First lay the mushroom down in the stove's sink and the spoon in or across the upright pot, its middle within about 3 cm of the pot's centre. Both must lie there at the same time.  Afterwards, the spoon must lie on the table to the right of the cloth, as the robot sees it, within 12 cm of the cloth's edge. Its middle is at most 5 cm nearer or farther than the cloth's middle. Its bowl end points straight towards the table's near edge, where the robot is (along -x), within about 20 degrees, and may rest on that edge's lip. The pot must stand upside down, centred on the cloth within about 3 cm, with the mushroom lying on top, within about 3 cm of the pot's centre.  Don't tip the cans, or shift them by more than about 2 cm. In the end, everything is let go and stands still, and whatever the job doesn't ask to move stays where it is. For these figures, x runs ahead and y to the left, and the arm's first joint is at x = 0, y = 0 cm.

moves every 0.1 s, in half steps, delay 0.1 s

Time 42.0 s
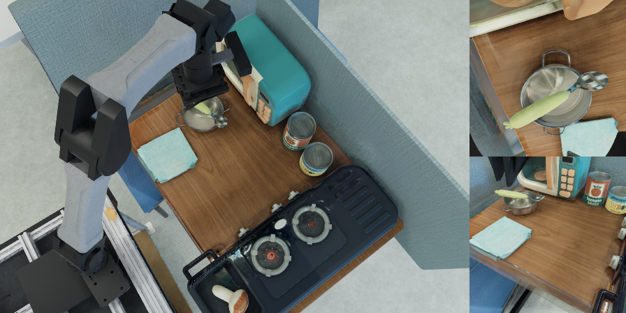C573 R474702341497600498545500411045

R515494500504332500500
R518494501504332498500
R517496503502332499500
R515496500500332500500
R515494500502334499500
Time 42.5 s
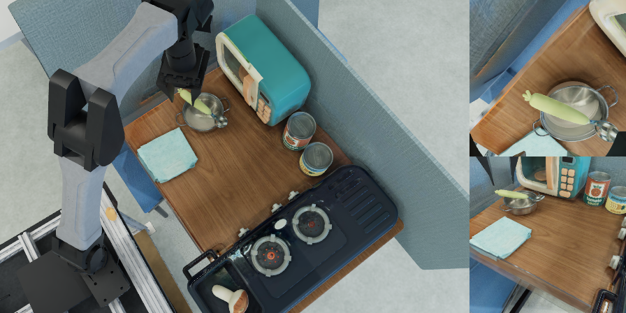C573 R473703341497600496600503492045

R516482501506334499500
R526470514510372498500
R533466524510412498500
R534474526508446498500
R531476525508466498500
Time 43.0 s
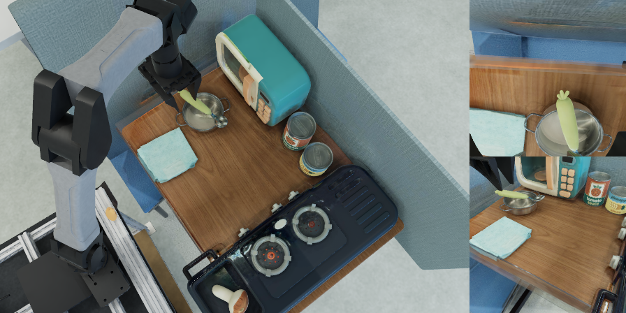C573 R475704341498600494573506568045

R530478528507476497500
R530488522505482498500
R530494517504484498500
R531496514502486499500
R527494512502490499500
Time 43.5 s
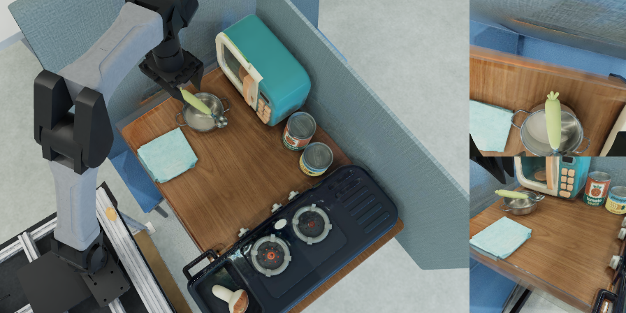C573 R478702345499600496564504577045

R524494509504492498500
R519494507
R518494505
R517494503
R517494503
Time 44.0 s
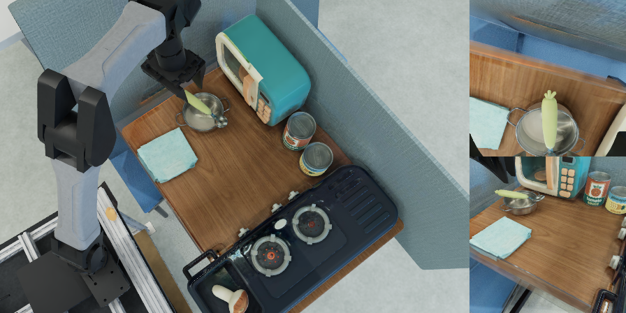C573 R479702345499600496562504578045

R514496502
R508498503
hold
hold
hold
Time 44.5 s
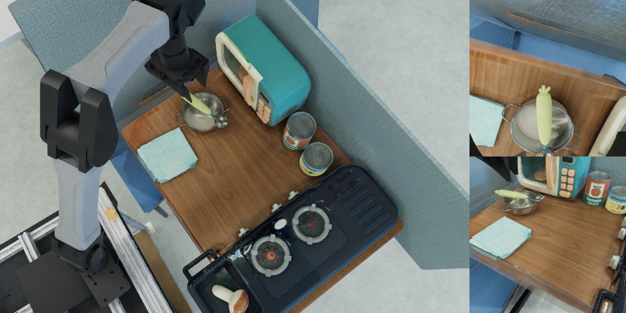C573 R481701346500600497562502579045

hold
R498522496
R496540495
R492554488496498502500
R486552480493498503500
R488536483495498502500
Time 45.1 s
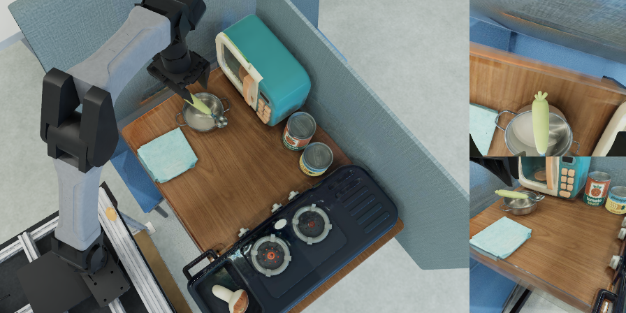C573 R481706347500600499561501579045

R490532487
R491532489
R490534487
R489536485
R489534485495498502500
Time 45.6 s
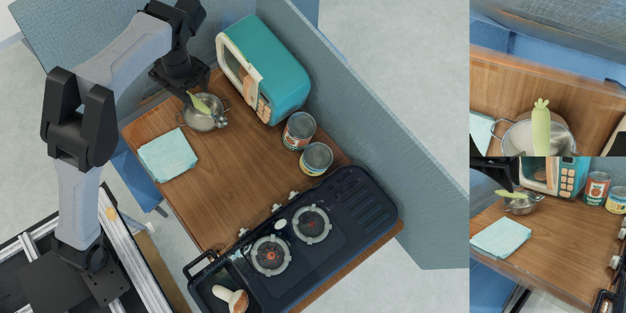C573 R481710346500600499561501579045

R490534487
R489534485495498502500
R489530485495500502500
R489524485495500502500
R490518487
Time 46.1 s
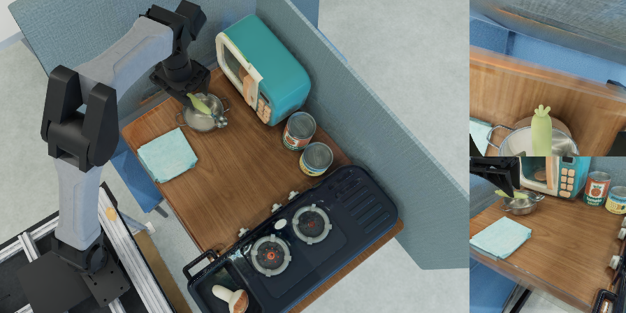C573 R481713346500600499561501579045

R490518487
R490518487
R490518487
R491512489
R493506494
R497502499
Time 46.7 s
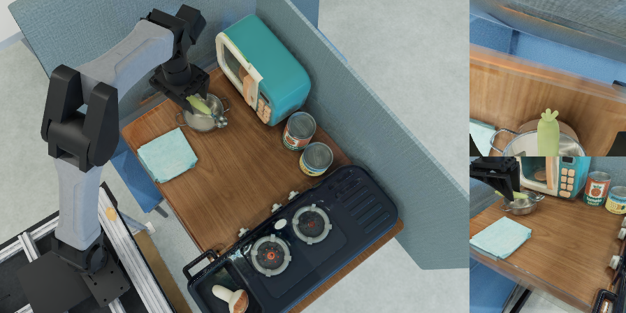C573 R480715344499600497561503579045

hold
hold
hold
R500498500500500500460
R500498500500500500460
R500498500500500500470
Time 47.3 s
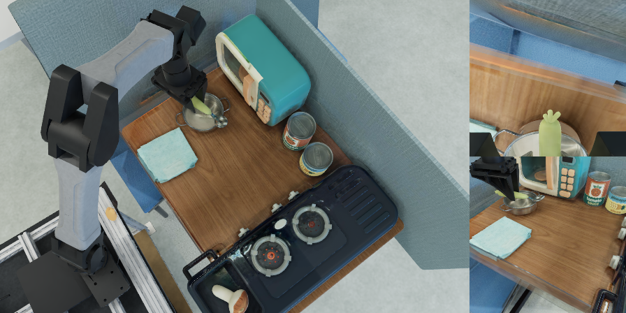C573 R480715344499600496561503579024

R500498500500500500482
R500498500500500500482
R501498502500500500482
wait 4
R501468493500506500490
R503440483500514500490
R507438481505528498490
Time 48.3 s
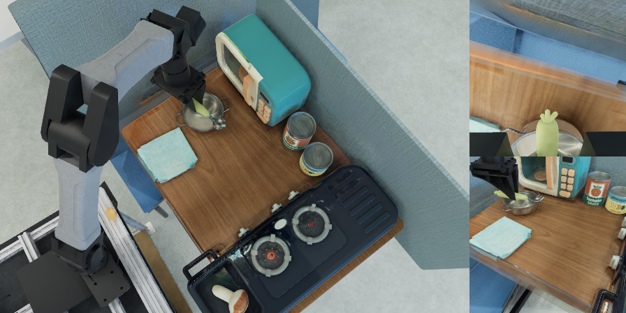C573 R479715342498600494561506579018

R514442487510542493490
R517448479512552492490
R518452476512556492490
R516456473512558492490
R510464465508558494490
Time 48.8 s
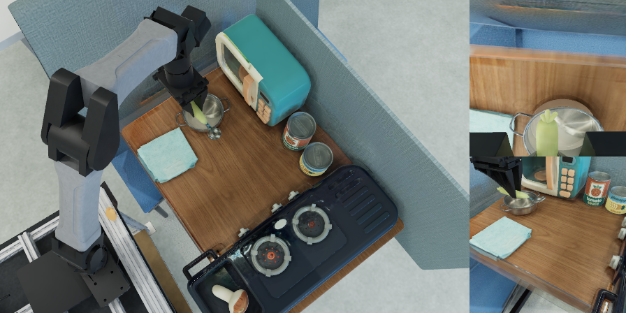C573 R480710337497600494581506559018

R508472455506560495490
R505480449505560498490
R508484446505560496490
R510486445506558495490
R507486448506558495490
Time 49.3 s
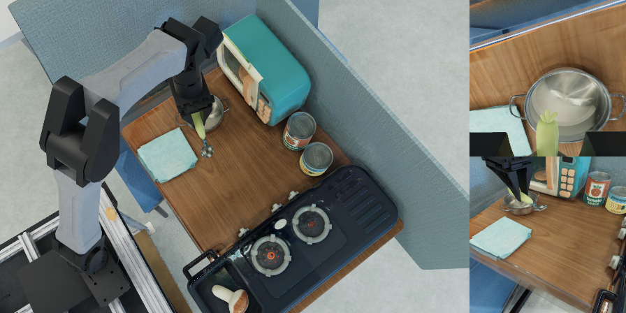C573 R482710329496600494595505531018

R506486451505558496490
R506486455505558496490
R506488455506558495490
R506488455506558495490
R505488454506558495490
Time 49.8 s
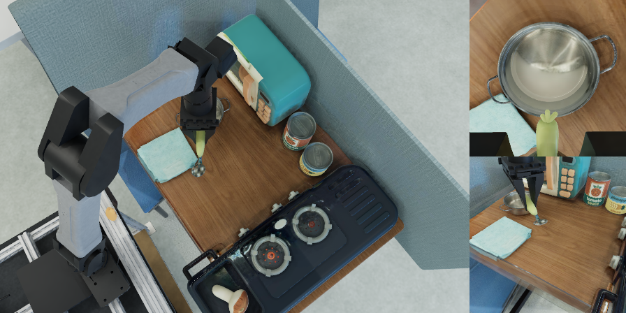C573 R483711319495600495600504496018

R506488455506558495490
R504490456505558496490
R504492456505558496490
R505492458505558496490
R505492458505556496490
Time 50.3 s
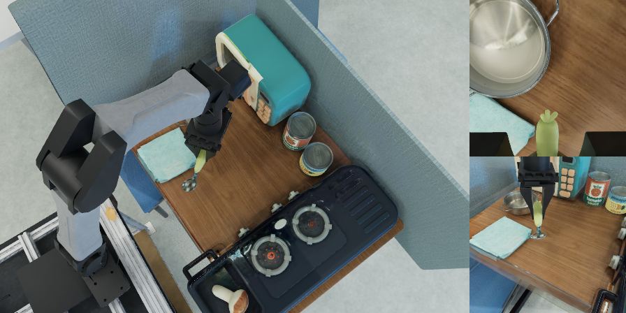C573 R485712310495600496592503462018

R506492460506556493490
R503496463506556493490
R501498464504558494490
R502506466503554497490
R503512468503550497490
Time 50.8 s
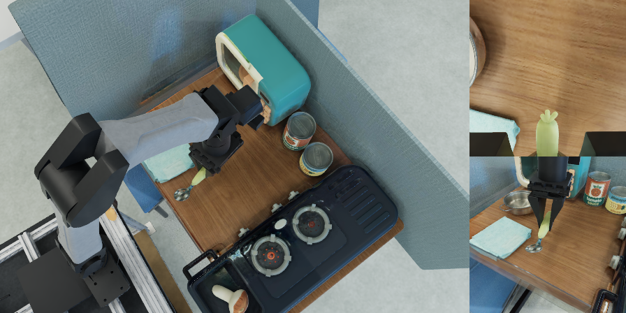C573 R486715301495600497571502430018

R502506479504534494490
R499506487505522496490
R499508494504512494490
R501508493504508494490
R500508491503506497490
